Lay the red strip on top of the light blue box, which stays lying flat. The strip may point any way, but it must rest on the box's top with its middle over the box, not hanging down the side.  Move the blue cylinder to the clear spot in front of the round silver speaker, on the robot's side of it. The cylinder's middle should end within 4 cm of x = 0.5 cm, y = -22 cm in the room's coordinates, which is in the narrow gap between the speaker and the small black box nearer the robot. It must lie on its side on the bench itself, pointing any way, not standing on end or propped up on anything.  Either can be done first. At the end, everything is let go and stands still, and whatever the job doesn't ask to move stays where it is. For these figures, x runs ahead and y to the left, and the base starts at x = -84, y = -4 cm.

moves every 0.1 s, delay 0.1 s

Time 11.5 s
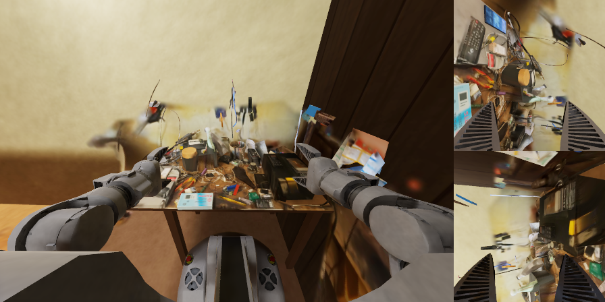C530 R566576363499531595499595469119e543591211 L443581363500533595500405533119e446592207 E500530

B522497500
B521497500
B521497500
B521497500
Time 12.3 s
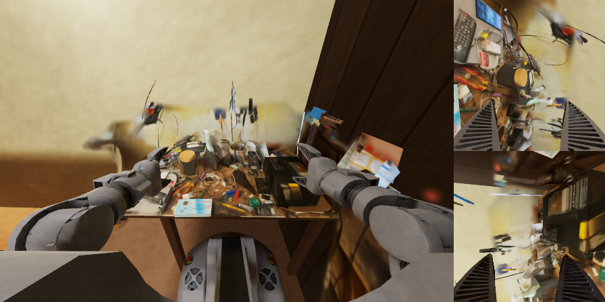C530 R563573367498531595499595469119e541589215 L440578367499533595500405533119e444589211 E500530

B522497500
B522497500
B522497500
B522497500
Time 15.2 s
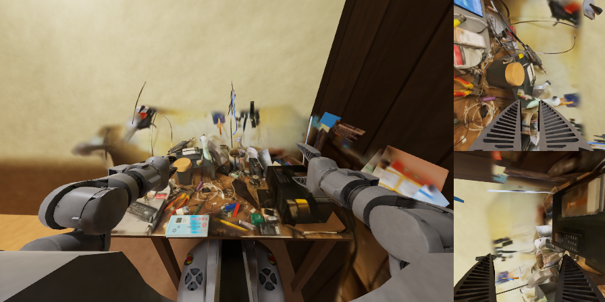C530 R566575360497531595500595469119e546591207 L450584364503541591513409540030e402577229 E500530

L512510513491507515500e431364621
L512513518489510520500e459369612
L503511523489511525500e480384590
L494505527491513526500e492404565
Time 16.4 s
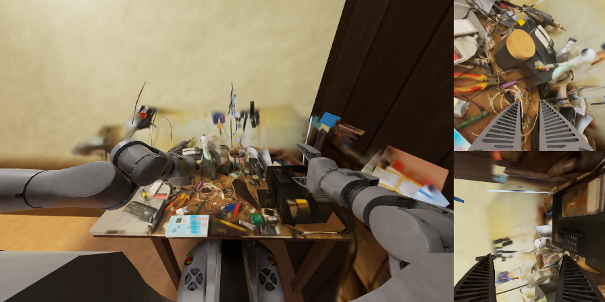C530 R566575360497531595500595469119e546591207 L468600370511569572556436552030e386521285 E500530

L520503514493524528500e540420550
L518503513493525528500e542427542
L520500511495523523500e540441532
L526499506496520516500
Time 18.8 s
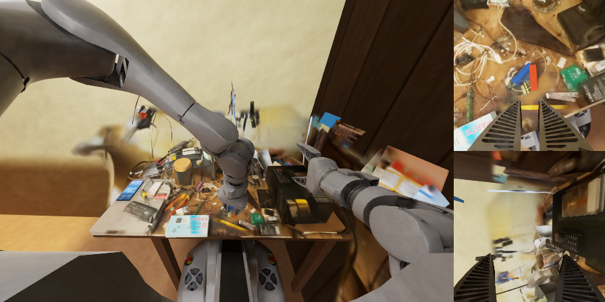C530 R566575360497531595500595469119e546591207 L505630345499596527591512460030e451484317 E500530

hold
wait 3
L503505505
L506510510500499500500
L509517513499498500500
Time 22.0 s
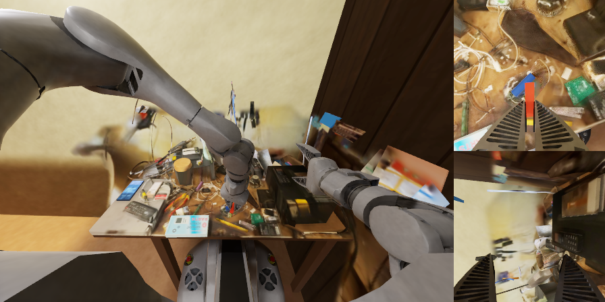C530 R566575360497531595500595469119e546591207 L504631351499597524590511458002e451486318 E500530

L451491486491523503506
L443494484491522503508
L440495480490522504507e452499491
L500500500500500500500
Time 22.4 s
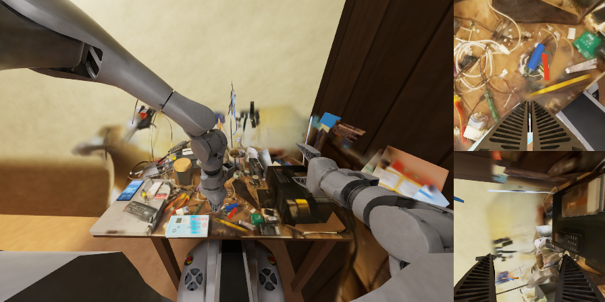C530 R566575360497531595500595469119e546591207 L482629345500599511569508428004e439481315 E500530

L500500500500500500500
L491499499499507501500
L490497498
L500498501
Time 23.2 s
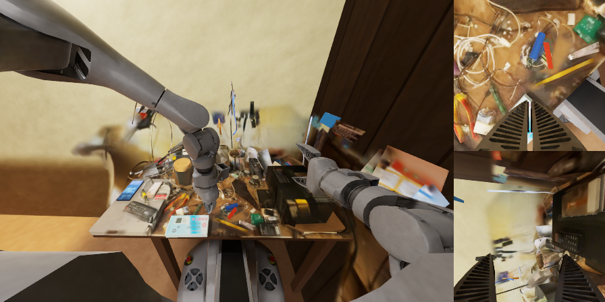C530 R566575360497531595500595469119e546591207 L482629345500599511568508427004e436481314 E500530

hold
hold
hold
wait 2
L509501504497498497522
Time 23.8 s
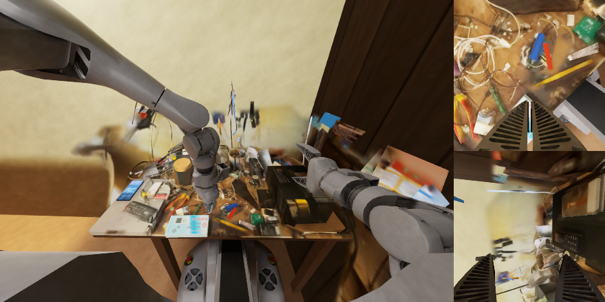C530 R566575360497531595500595469119e546591207 L482629345500599511568508428004e436482315 E500530

L517501508493495494522
L528501516488492490511
L538502519483489487500
L536509518484489488500
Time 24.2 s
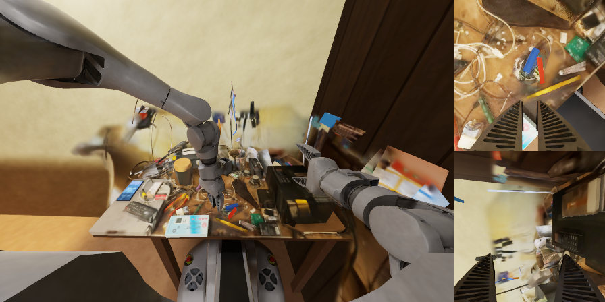C530 R566575360497531595500595469119e546591207 L494629351514599496575486436024e439488318 E500530

L532516513486491490500
L521524504492495495500e514536513
L512530498497499499500e508529509
L503520495
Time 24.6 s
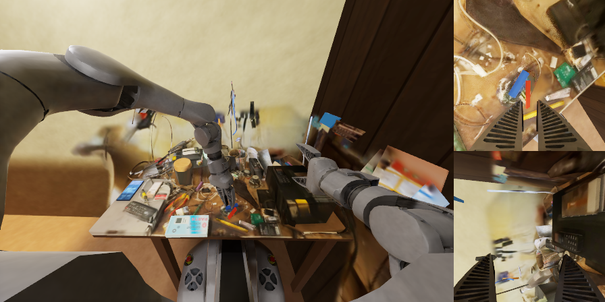C530 R566575360497531595500595469119e546591207 L504637354524596485578472444024e445499323 E500530

L502507498
hold
hold
hold
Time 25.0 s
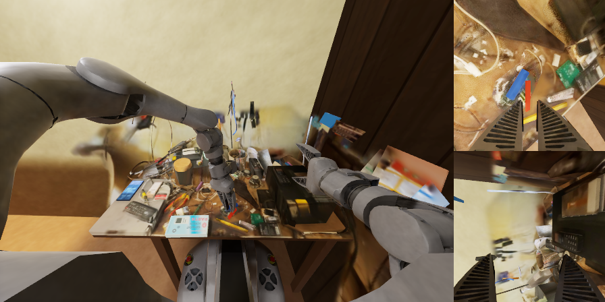C530 R566575360497531595500595469119e546591207 L505639354524596485578472444024e446503324 E500530

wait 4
L500502499
L500504499
L501505499
L501503500
L501504500
L501505500
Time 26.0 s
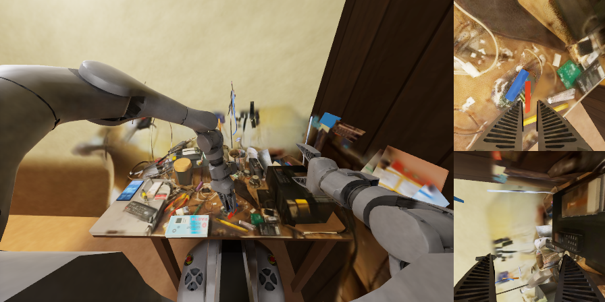C530 R566575360497531595500595469119e546591207 L505640353524596485578471444024e446504324 E500530

L501505500
L500504501
L500505501
L500505500
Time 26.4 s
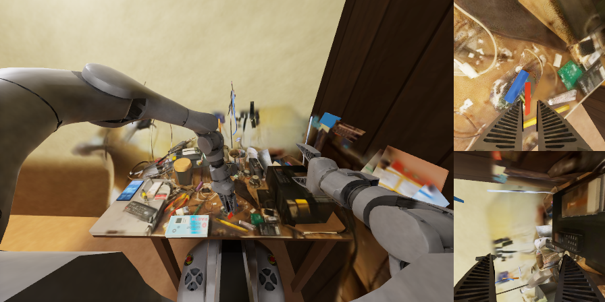C530 R566575360497531595500595469119e546591207 L505642353524596485578471444024e447505324 E500530

L500505499
L500504500
L500504500
L499503500
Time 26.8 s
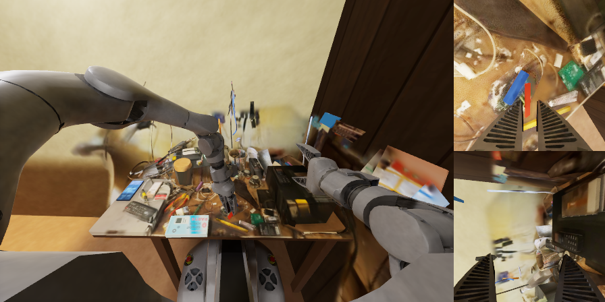C530 R566575360497531595500595469119e546591207 L506643353524596485578471444024e447506325 E500530

L499503500
L499503500
L499502500
L499502500
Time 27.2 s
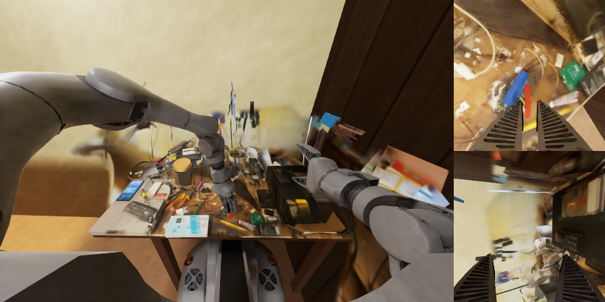C530 R566575360497531595500595469119e546591207 L506644353524596485578471444024e447506325 E500530

L499503500
L499503500
L500502500
L500502500
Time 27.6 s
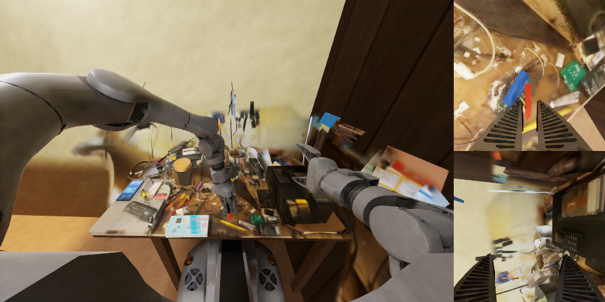C530 R566575360497531595500595469119e546591207 L506645353524596485578471444024e448507325 E500530

L500502500
L500502500
L500502500
L499503500
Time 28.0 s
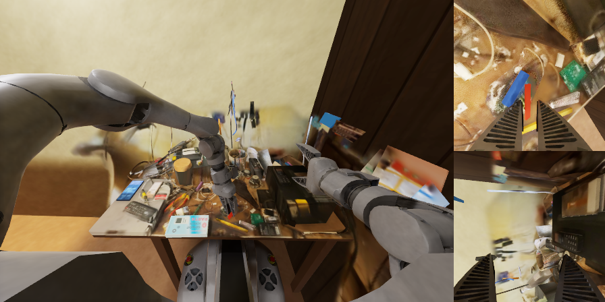C530 R566575360497531595500595469119e546591207 L506645353524596485578471444024e448507325 E500530

L499503500
L500502500
hold
L500500500
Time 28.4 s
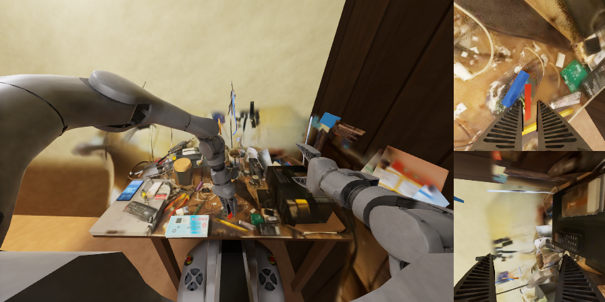C530 R566575360497531595500595469119e546591207 L506646353524596485578471444024e448507325 E500530

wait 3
L500500500500500500495
L500499500500500500495
L500499500500500500492
L500499500500500500492
L500499500500500500492
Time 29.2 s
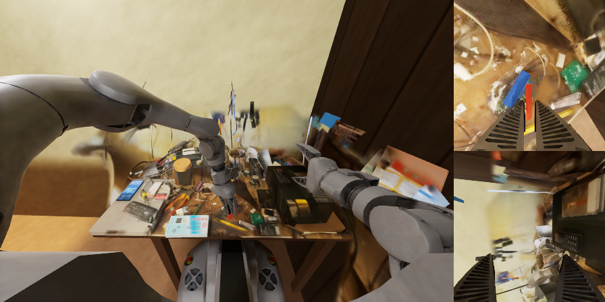C530 R566575360497531595500595469119e546591207 L506646353524596485578472444012e448507325 E500530

L500499500500500500494
L500499500500500500495
hold
hold
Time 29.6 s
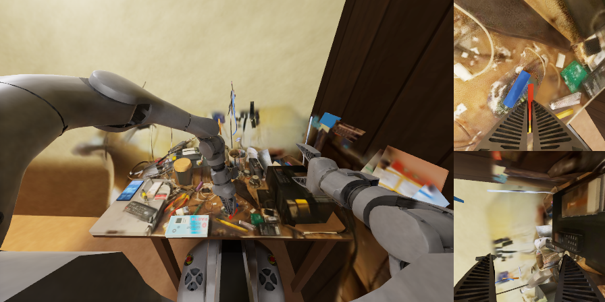C530 R566575360497531595500595469119e546591207 L506646353524596485578472444004e448507325 E500530

hold
L500494499
L500488499
L500491500
L500496500
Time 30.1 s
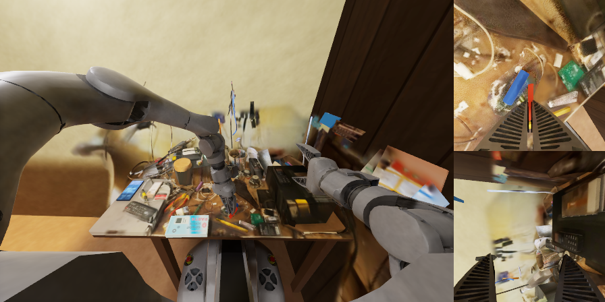C530 R566575360497531595500595469119e546591207 L506643353524596485578472444004e447505325 E500530

hold
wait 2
L499490499
L497481498
L483473495500502500500
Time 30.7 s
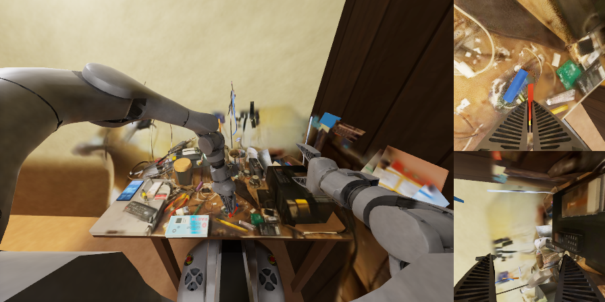C530 R566575360497531595500595469119e546591207 L506640352524596484578471444004e444502323 E500530

L470469491
L458479488501506500500
L449490485501509500500
L449495481499509499500
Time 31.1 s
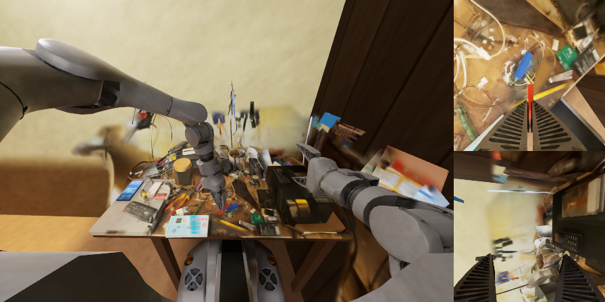C530 R566575360497531595500595469119e546591207 L490632347522596483572472437004e432496319 E500530

L449497481499508499500
L449500481500508500500
L449502480500510500500
L464512485499506499500
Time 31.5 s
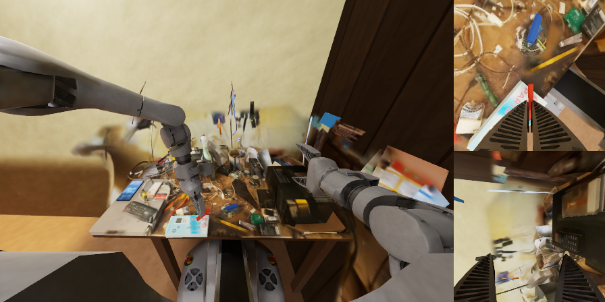C530 R566575360497531595500595469119e546591207 L469632340519596480563472427004e418495314 E500530

L478522490
L490521494
L498515496
L500508499
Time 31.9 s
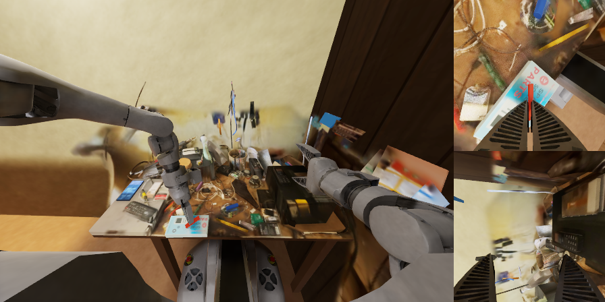C530 R566575360497531595500595469119e546591207 L464639337520596479562471427004e412498311 E500530

L499504500
hold
hold
hold
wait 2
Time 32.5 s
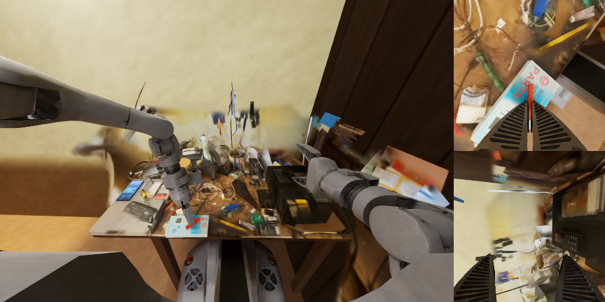C530 R566575360497531595500595469119e546591207 L463639337520596479562471427004e412499312 E500530

hold
hold
hold
L500500500500500500530
L500500500500500500530
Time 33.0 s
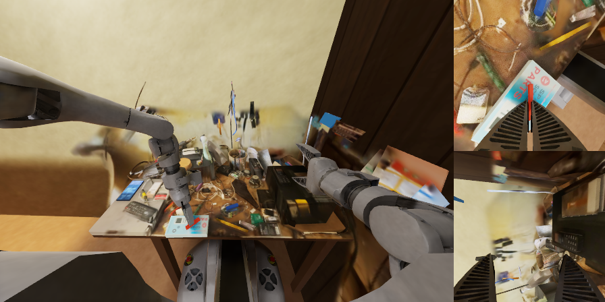C530 R566575360497531595500595469119e546591207 L463640337520596479562471427017e412499312 E500530

L500500500500500500517
hold
hold
hold
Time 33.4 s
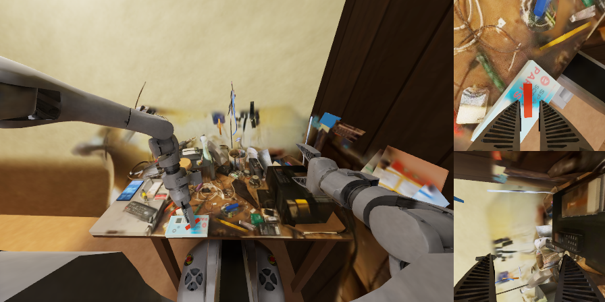C530 R566575360497531595500595469119e546591207 L463640337520596479562471427032e412498312 E500530

hold
L500490500
L501480500
L513475507504502498500
L525475515508504496500
L538487523515508493500
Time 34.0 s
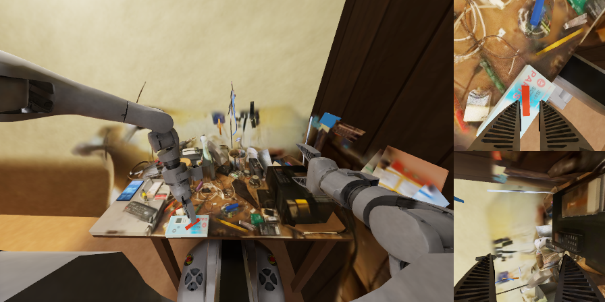C530 R566575360497531595500595469119e546591207 L470632342522597487557476422033e411496310 E500530

L546498529520511490500
L551504530521511490500
L552506529520511490500
L543505522515509492500
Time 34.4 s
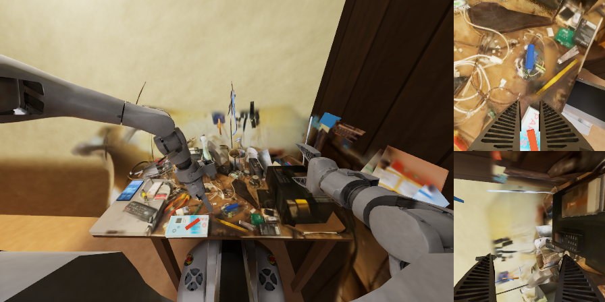C530 R566575360497531595500595469119e546591207 L487633355533594509543494410033e409497309 E500530

L534504515511507493500
L519502507506504496500e498511502
L507501499
hold
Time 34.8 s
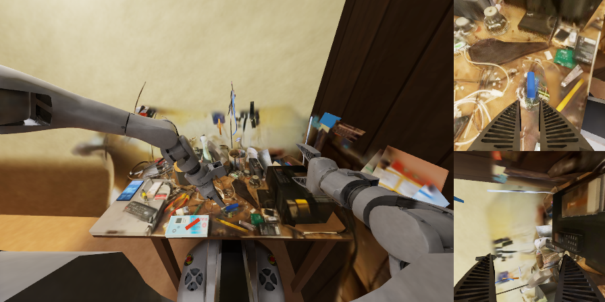C530 R566575360497531595500595469119e546591207 L495634359539591516538500407033e409501310 E500530

hold
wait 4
L505505501
L511511503
L516519505500499500500
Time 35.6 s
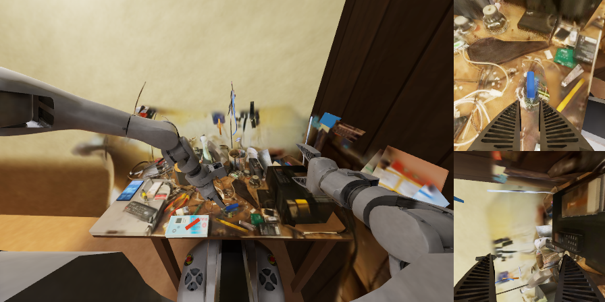C530 R566575360497531595500595469119e546591207 L497636360539591516538500407033e411503312 E500530

L518524504
L514521501
L510516500
L507510501
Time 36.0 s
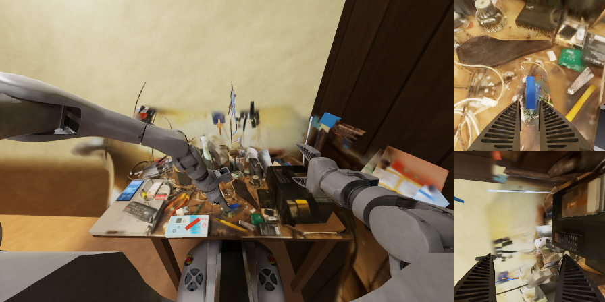C530 R566575360497531595500595469119e546591207 L502644361538591516538500408033e416508316 E500530

L505507501
L503503502
L502501502
L501500502
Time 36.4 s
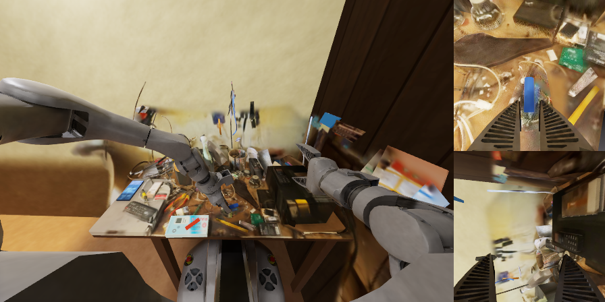C530 R566575360497531595500595469119e546591207 L503646361539591516538500408033e417509317 E500530

hold
hold
hold
hold
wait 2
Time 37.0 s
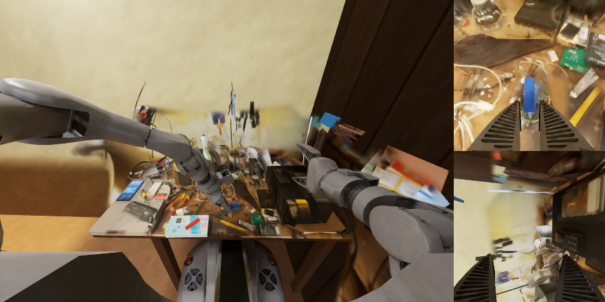C530 R566575360497531595500595469119e546591207 L503646362539591516539500408033e417509317 E500530

hold
L500500499499500500477
L500500499499500500477
L500500500500500501490
L500500499500500501493
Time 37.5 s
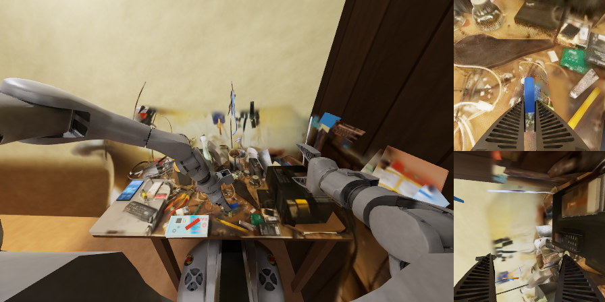C530 R566575360497531595500595469119e546591207 L503646362539591516538500408017e417509317 E500530

L500499499500500500493
L500499499500500500493
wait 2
L500489500
L500478500
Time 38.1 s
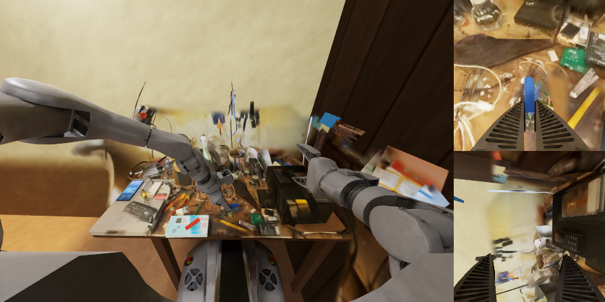C530 R566575360497531595500595469119e546591207 L503645361538591516538500408017e418507317 E500530

L510466511500502500490
L519459521500505500490
L532475538501513500504
L542495548501519500500e554508520
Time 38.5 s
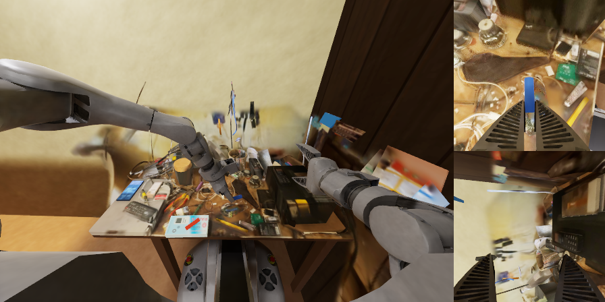C530 R566575360497531595500595469119e546591207 L510632369540591511529499404017e426503319 E500530

L548504550501519500500e566521521
L549510545500518500490
L542508536500515500490
L534507527500512500504
